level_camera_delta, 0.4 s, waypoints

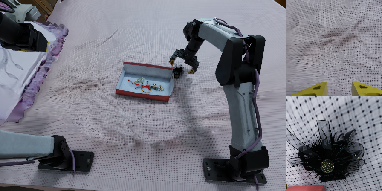R 201 495 550, -18 98 8, 87 20 -46, 94. L -345 238 369, 1 87 49, 100 2 -5, 22. Camera 548, -2 81 59, 100 3 0

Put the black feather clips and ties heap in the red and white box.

R491524508501499500501 L500500500500500500501
